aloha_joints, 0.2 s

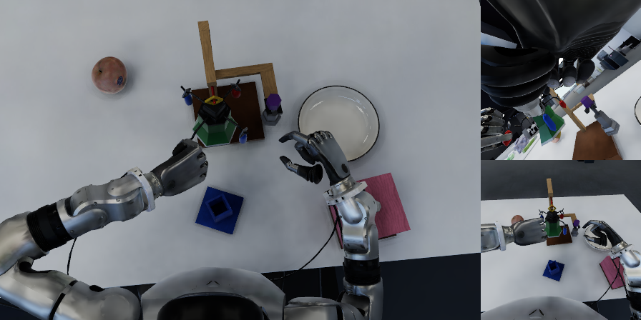R joints 6 -37 -8 -20 -3 -10 24, 289 -117 199, 22 89 -40, -87 -1 -50, 24, tips -12 -78 136, -11 -115 134, 0 -77 86, 15 -79 83, 27 -83 74. L joints -57 75 -60 -39 55 -12 -17, 280 57 197, 63 10 -77, 14 -99 -1, 15, tips 1 81 131, -1 110 130, 6 81 80, 21 84 75, 35 84 71. Camera 69 -38 956, 26 0 -97, -1 -100 0
[-0.996, 1.307, -1.039, -0.675, 0.965, -0.212, -0.301, 0.17, 0.001, 0.081, 0.131, -0.001, 0.110, 0.130, 0.006, 0.081, 0.080, 0.021, 0.084, 0.075, 0.035, 0.084, 0.071, 0.107, -0.643, -0.135, -0.347, -0.054, -0.173, 0.418, 0.27, -0.012, -0.078, 0.136, -0.011, -0.115, 0.134, 0.000, -0.077, 0.086, 0.015, -0.079, 0.083, 0.027, -0.083, 0.074]

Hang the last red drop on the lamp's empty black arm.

[-0.995, 1.309, -1.036, -0.668, 0.961, -0.209, -0.298, 0.07, 0.001, 0.081, 0.131, -0.001, 0.110, 0.130, 0.006, 0.081, 0.079, 0.021, 0.083, 0.075, 0.035, 0.084, 0.071, 0.107, -0.643, -0.135, -0.347, -0.054, -0.173, 0.418, 0.32, -0.012, -0.079, 0.136, -0.011, -0.114, 0.134, 0.000, -0.077, 0.086, 0.015, -0.079, 0.083, 0.027, -0.083, 0.074]
